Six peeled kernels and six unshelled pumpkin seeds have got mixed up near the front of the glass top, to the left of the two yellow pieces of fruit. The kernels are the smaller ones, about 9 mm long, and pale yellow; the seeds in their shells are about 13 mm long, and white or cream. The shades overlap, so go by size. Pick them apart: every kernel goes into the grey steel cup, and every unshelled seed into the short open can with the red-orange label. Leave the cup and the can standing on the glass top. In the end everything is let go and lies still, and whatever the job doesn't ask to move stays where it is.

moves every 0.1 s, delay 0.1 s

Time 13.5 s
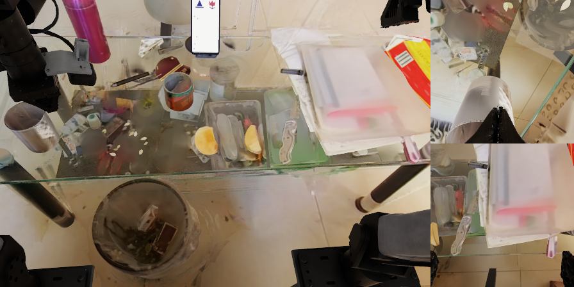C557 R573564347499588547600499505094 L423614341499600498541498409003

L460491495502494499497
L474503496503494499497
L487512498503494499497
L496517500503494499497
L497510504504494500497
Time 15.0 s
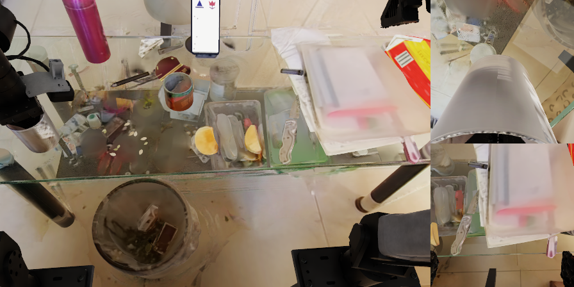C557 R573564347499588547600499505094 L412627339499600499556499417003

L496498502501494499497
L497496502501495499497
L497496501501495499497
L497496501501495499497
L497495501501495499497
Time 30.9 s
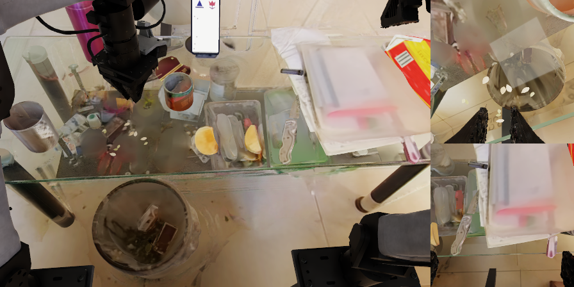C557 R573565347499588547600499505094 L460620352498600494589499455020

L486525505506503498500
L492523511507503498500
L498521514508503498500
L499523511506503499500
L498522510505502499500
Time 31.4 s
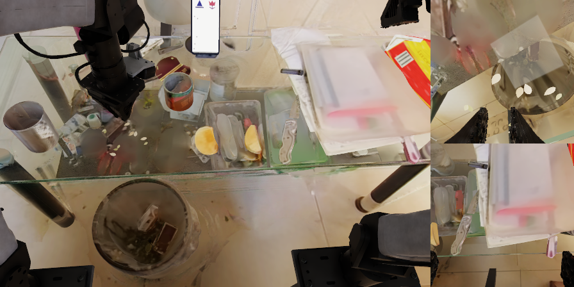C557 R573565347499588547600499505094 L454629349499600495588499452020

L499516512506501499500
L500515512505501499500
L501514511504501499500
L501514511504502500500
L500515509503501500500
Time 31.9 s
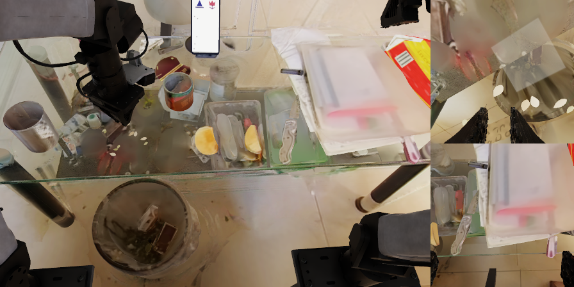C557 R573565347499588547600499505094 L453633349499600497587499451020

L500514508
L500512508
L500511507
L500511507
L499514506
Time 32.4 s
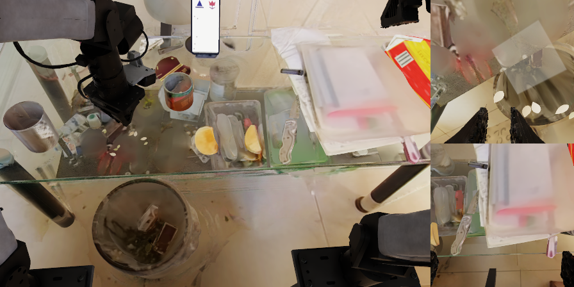C557 R573565347499588547600499505094 L453634350500600498587499450020

L499517506
L499517505
L499515504
L499514504
L499514503
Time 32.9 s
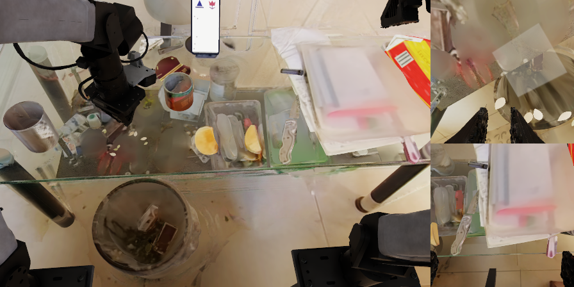C557 R573565347499588547600499505094 L453635351501600500587500450020

L499514502
L499514502
L498513501
L498509500
L498504501
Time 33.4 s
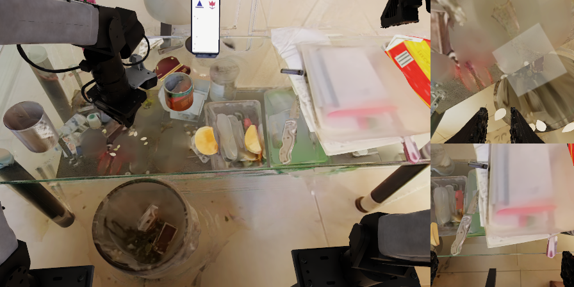C557 R573565347499588547600499505094 L454638351500600500587499450020

L499503500
L499503500
L499503500
L499502500
L499503500
L499503500
L499503500
L499503500
L499502500
L499503500
L499503500500500500480
L499503500500500500480
L500503499499500500493
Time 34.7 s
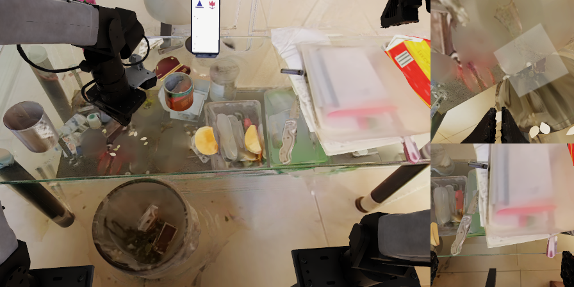C557 R573565347499588547600499505094 L453638352500600500587500450007

L500503498499500500494
L500502498499500500494
L500502498
L500495498
L500487498
L503469500
L504451501
L514434508
L523425511500499500494
L529438511
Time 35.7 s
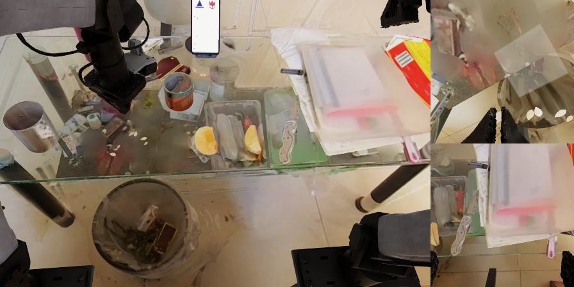C557 R573565347499588547600499505094 L455624358501600504587501451007

L535459505495498501494
L535478500492497502494
L535488501493496502494
L537488505497496500494
L538488508500496499494
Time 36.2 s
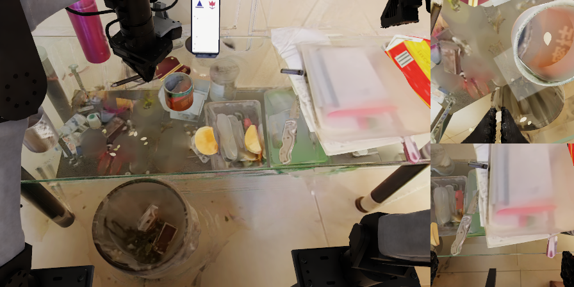C557 R573565347499588547600499505094 L470617367500600503587501451007

L535494508501497498494
L530500506501497498494
L524503502500497499494
L518499500500497498494
L513498499500497499494
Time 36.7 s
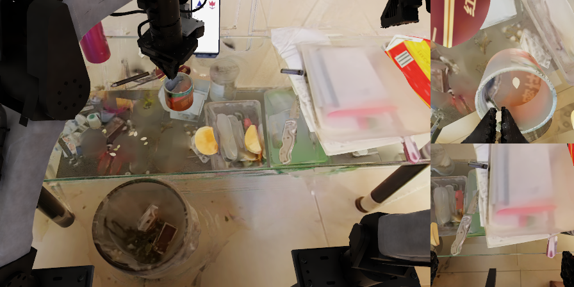C557 R573565347499588547600499505094 L480621371501600504588501452007

L510497497
L509498498499498499494
L509500498
L509501498499499499494
L509497497
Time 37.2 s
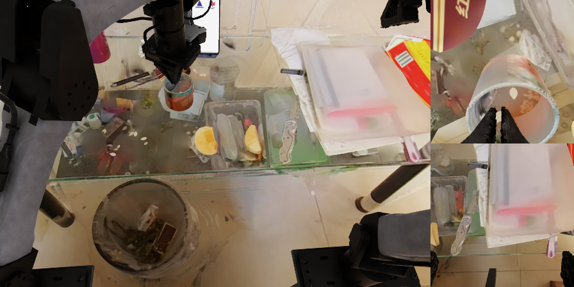C557 R573565347499588547600499505094 L480625371500600502589501454007

L509496498500499499494
L509497498
L509498498500498499494
L509495498
L509493498
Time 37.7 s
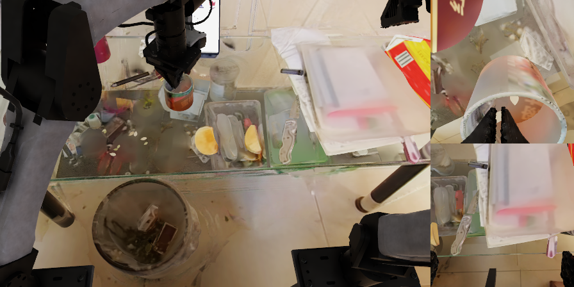C557 R573565347499588547600499505094 L480627371499600500589501454007

L509492499
L509491499
L510491499
L510491498
L509492499
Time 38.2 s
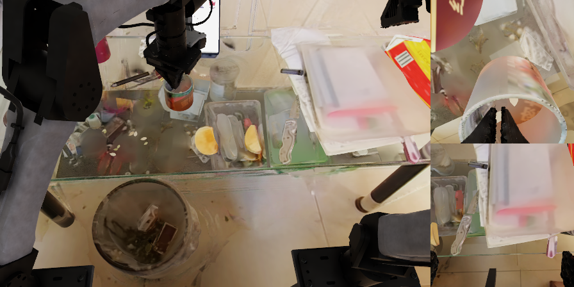C557 R573565347499588547600499505094 L481627371499600500589501455006

L506493498
L503494499
L500496499
L499497499
L498499497
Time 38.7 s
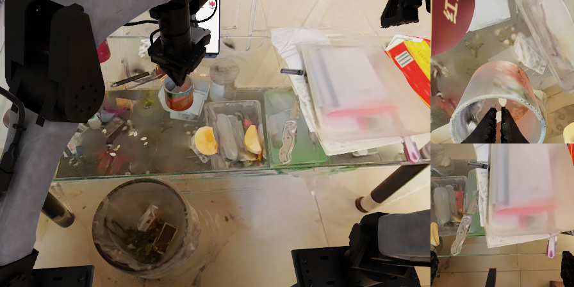C557 R573565347499588547600499505094 L483625371501600502590500455006

L497500497
L498500498
L498500498
L498500499
hold
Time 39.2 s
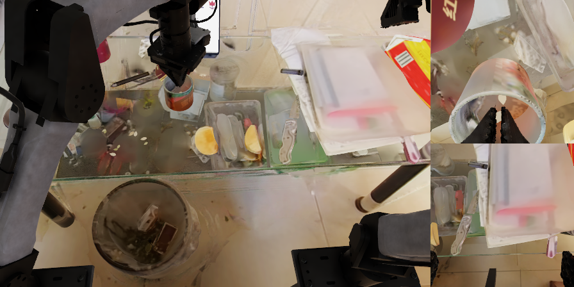C557 R573565347499588547600499505094 L483625371501600501590500455006

hold
L499500499500501500514
L499500500500501500508
L499500500500500500505
hold
hold
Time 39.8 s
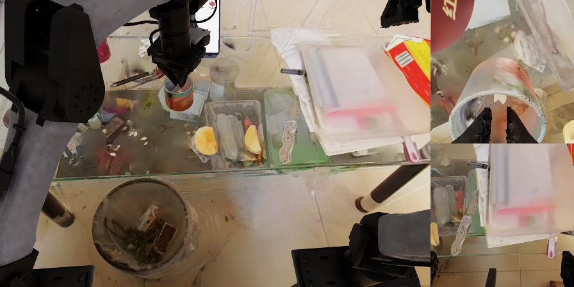C557 R573565347499588547600499505094 L483625371500600501590500455014

hold
hold
L500491500502500499500
L500482500503500498500
L495466495504499498500
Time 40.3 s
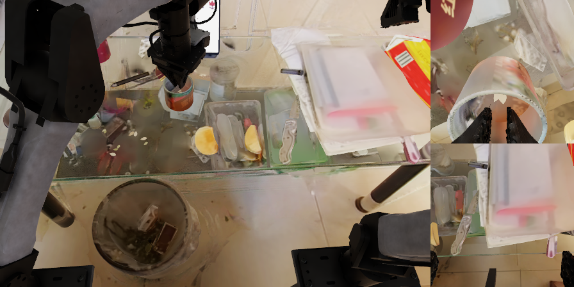C557 R573565347499588547600499505094 L482626370500600500590500455014

L491450491505499497500
L481453480503499499500
L474464472500499500500
L470480470497499502500
L469494474
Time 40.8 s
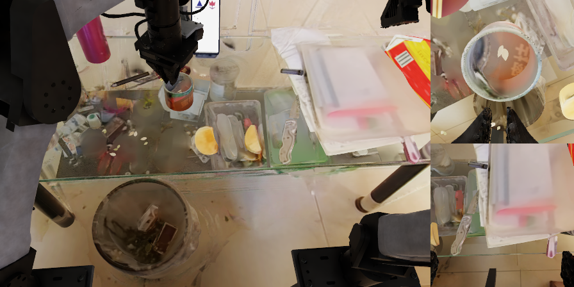C557 R573565347499588547600499505094 L476616361499600498590500456014

L469502476
L473502480504499498500
L477499487509499496500
L479501492511499495500
L480504493510500496500
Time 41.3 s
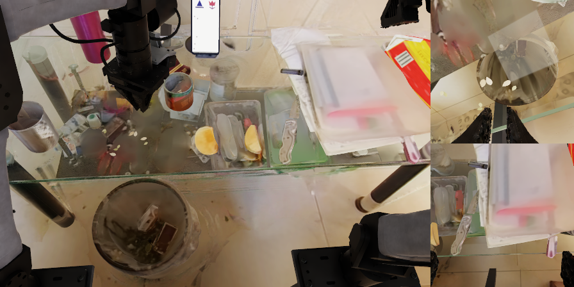C557 R573565347499588547600499505094 L463621345496599491591500458014

L481509494510500496500
L483511496510500496500
L484511497510500497500
L489505504510500497500
L493504509510500497500
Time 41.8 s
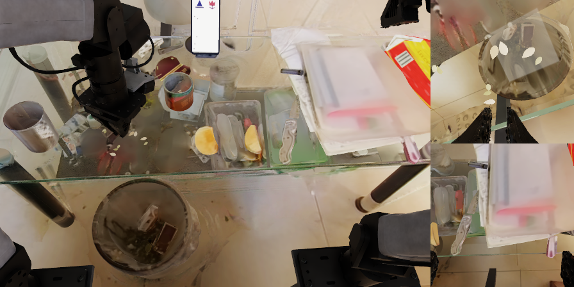C557 R573565347499588547600499505094 L455628337497600491591499459014

L495505511509500497500
L495505510509500498500
L496504510508500498500
L497501510508500498500
L497499511508500498500
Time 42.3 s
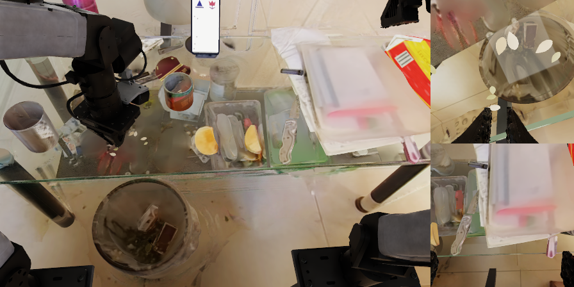C557 R573565347499588547600499505094 L452633335498600492591499459014

L498499512508499498500
L499500512508499498500
L500500513508499498500
L500498513507499498500
L500496513507499499500
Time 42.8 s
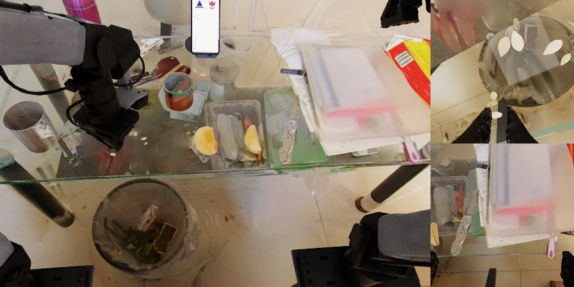C557 R573565347499588547600499505094 L452635334498600494591499459014

L500494513507499499500
L499494512506499499500
L499494511506499499500
L499494511506499499500
L499494510506500499500
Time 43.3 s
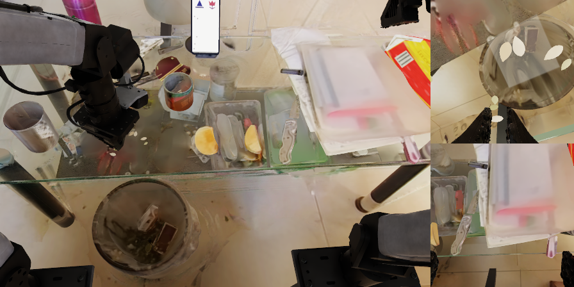C557 R573565347499588547600499505094 L452635335499600495591499459014

L499496507504500499500
L499498504
hold
hold
hold
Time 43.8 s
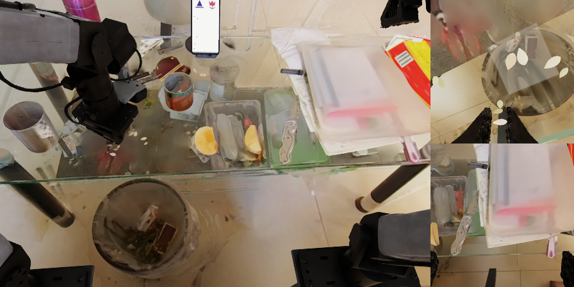C557 R573565347499588547600499505094 L452634337500600499591499460014

L500505500500497501500
L500508500500495501500
L500510500500492501500
L500509500499493501500
L500510500499495501500
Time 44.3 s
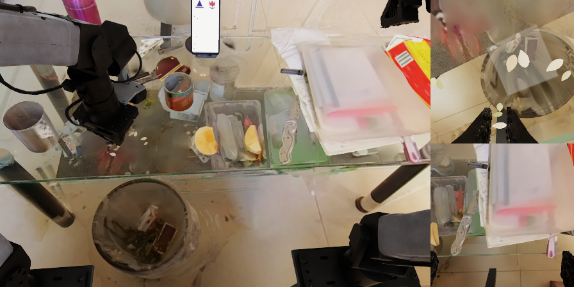C557 R573565347499588547600499505094 L452635337501600500592499462014

L499512500499496501500
L499514499498497501500
L499514499498497501500
L499512499498497501500
L499511498497498501500
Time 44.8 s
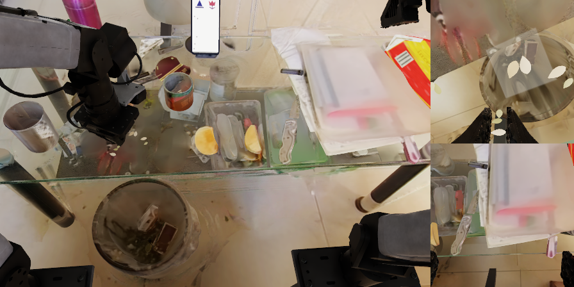C557 R573565347499588547600499505094 L452636338501600502593499464014

L499510498497498501500
L499510498497498502500
L499510497497498502500
L499509497497498501500
L499505498
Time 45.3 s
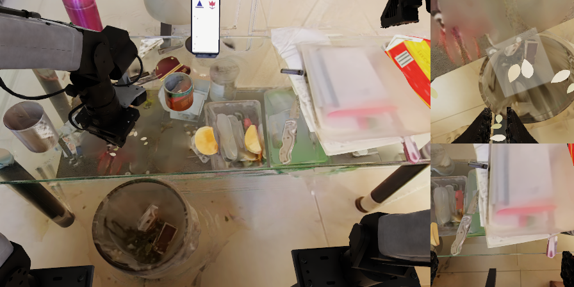C557 R573565347499588547600499505094 L452638338501600500594499465014

L499503499
L499503499
L499502499
L499502499
L499503499
L499502499
L499502499
L499502499
L499502499
L499502499
L499502499499500501486
L499502499499500501486
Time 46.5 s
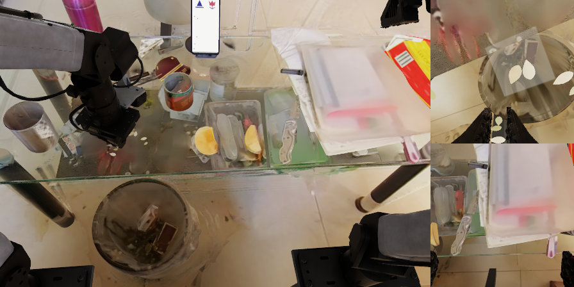C557 R573565347499588547600499505094 L452638338500600500594500465009

L501502498
L502502498
L502502498
L502502498
L502494498
L502486498
L500467498
L498448498
L489430499
L479420497
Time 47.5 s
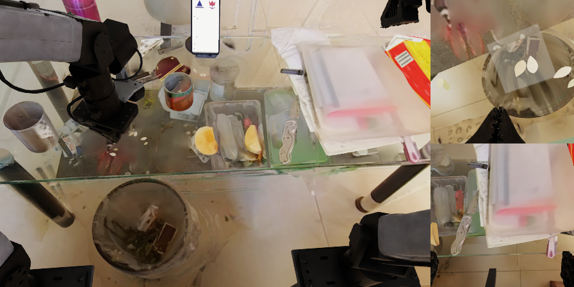C557 R573565347499588547600499505094 L451631340499600499594501467003

L468427492
L462441489
L460454485498504500497
L473466486498505500497
L473470489501506499497
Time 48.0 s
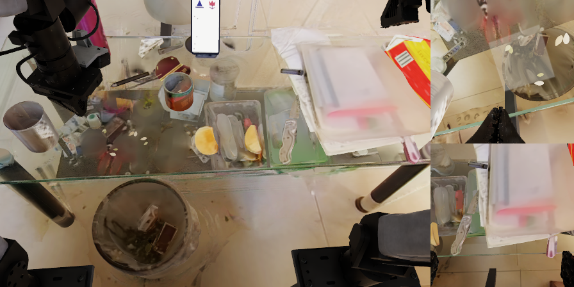C557 R573565347499588547600499505094 L436616341499600497596501472003

L470473492503507499497
L461473494504506499497
L471474495504506499497
L473479495504507499497
L471482497504507499497
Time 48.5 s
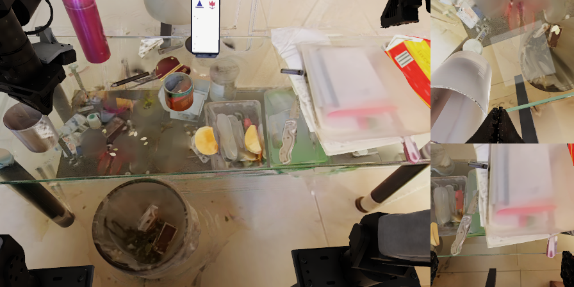C557 R573565347499588547600499505094 L423614340499600496596500472003

L463485498504506499497
L472485499504506499497
L487498500504507500497
L498508503504507500497
L501515503504506500497
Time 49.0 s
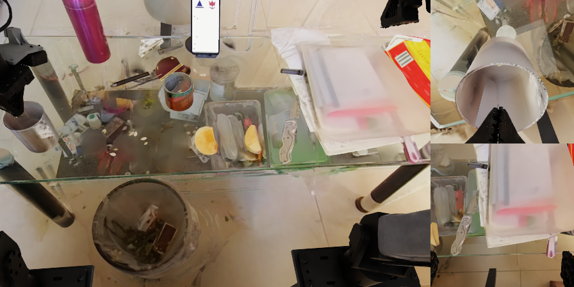C557 R573565347499588547600499505094 L411616338500600496596499471003

L502513504504505500497
L502510506505505500497
L502508507505504500497
L502508506504504500497
L502506505504504500497
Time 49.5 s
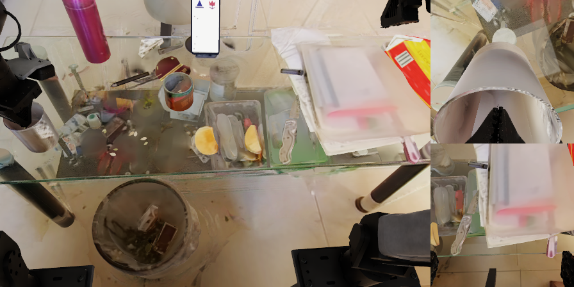C557 R573565347499588547600499505094 L411623338500600496595499469003

L502505505504504500497
L502501504504503500497
L502501505503503500497
L502502504503503500497
L502502503503503500497
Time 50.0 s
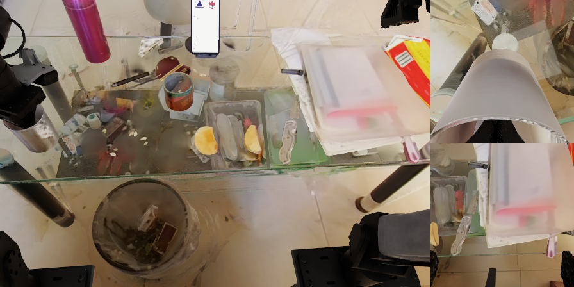C557 R573565347499588547600499505094 L411626338500600497595500468003

L502500502502503500497
L502496504503503500497
L502495504503503500497
L502494503503503500497
L502494502502503500497
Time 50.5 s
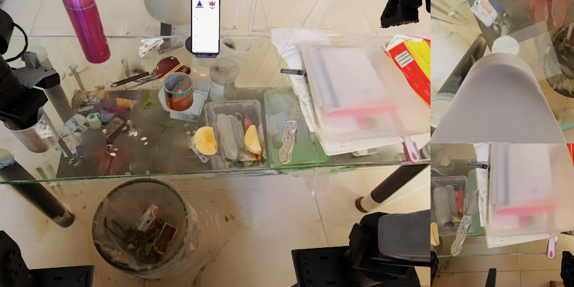C557 R573565347499588547600499505094 L411628339499600498595500468003

L502494502502503500497
L502494502
L502494502
L501495501
L501495501
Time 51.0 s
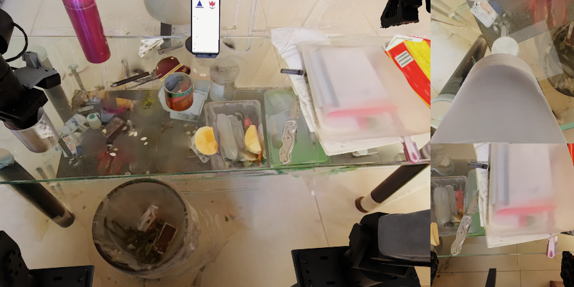C557 R573565347499588547600499505094 L411628339499600498594500466003

L500495501
L500495501
L500497501
L501498500
hold
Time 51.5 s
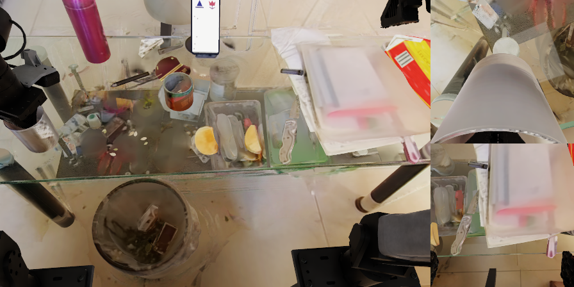C557 R573565347499588547600499505094 L411627339499600499594501466003

hold
L500499500500499500514
L500500500500499500507
hold
hold
hold
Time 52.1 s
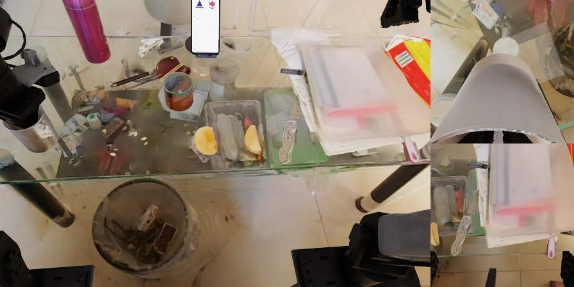C557 R573565347499588547600499505094 L411627339499600499594501466009

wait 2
L500491500
L500482500
L502463500
L503447499
L517453493
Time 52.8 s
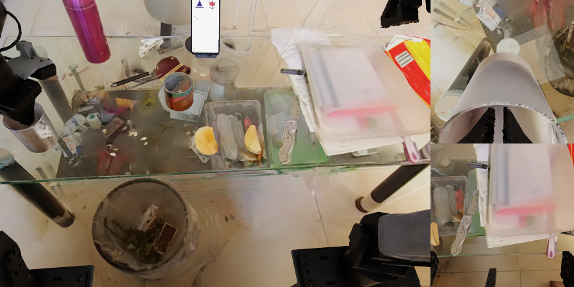C557 R573565347499588547600499505094 L410618341498600503594502467009

L532466485496500499500
L537483480493501498500
L538498481493499498500
L537507485495497499500
L539512487497497499500
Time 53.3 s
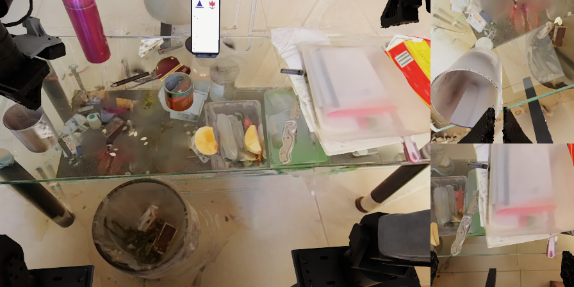C557 R573565347499588547600499505094 L423609338499600502593502464009

L539520486497497499517
L537525490498497499517
L536526495500496499509
L535529498502496499500
L532531500502496499500
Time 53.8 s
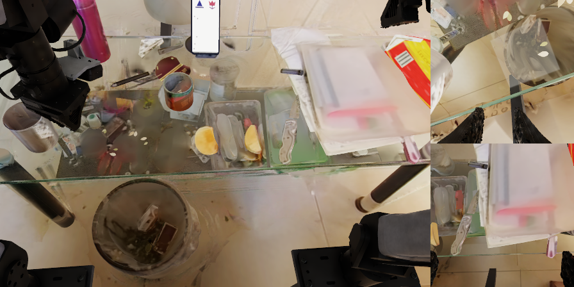C557 R573565347499588547600499505094 L437616332499600497593500463026

L528531501502496499500
L522526503502497499500
L517526504501497499500
L513527503
L511528502
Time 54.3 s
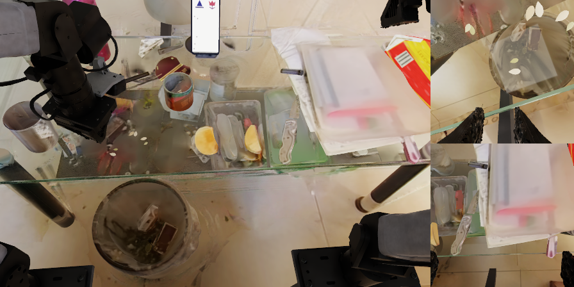C557 R573565347499588547600499505094 L446624331500600501594501466026

L510527501
L509524500
L507522500
L506522499
L505523499
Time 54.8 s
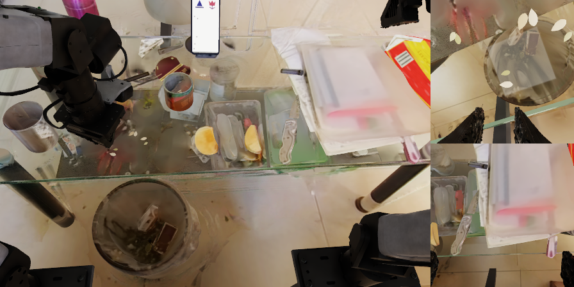C557 R573565347499588547600499505094 L448628332500600502594500466026

L504523499
L503520499
L503517499
L503515498
L502515497497501501500
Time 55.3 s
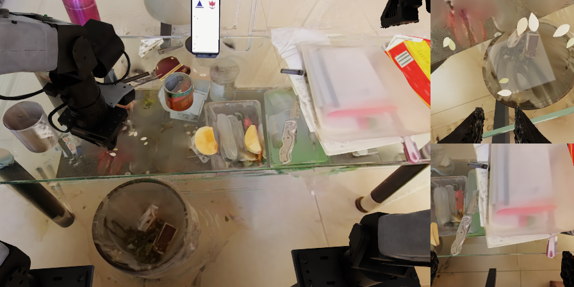C557 R573565347499588547600499505094 L449631332500600502594500467026

L502512497
L501506498
hold
hold
hold
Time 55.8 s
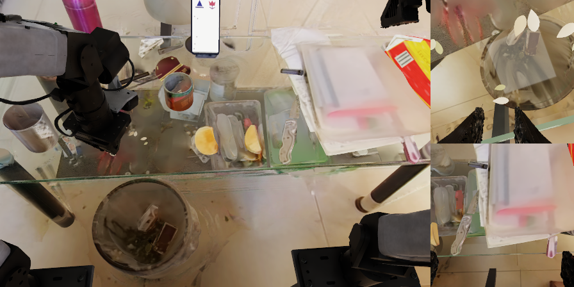C557 R573565347499588547600499505094 L449634332500600500594500466026

hold
L500504498
L500507498
L500509498
L500507500
L501507501
